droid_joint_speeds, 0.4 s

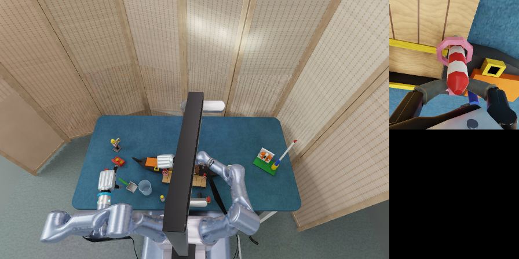R joints 72 -115 59 -45 -42 -32 -116, 389 141 71, 27 4 -96, -12 99 0, 12, tips 3 80 129, 5 117 135, -7 87 84, -25 86 81, -44 91 80. L joints 5 -67 -2 -112 87 91 23, 274 377 172, 46 -27 -85, 89 20 42, 98, tips -2 38 136, -2 153 144, 11 83 87, 29 83 82, 48 89 80. Camera -164 -31 1333, 55 0 -83, 2 -100 2

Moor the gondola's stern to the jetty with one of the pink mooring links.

[0.21, -0.07, 0.10, 0.49, 0.13, -0.33, 0.00, 1.00, 0.000, 0.000, 0.000, 0.000, 0.000, 0.000, 0.000, 0.000, 0.000, 0.000, 0.000, 0.000, 0.000, 0.000, 0.000, 0.00, 0.00, 0.00, 0.00, 0.00, 0.00, 0.00, 0.00, 0.000, 0.000, 0.000, 0.000, 0.000, 0.000, 0.000, 0.000, 0.000, 0.000, 0.000, 0.000, 0.000, 0.000, 0.000]
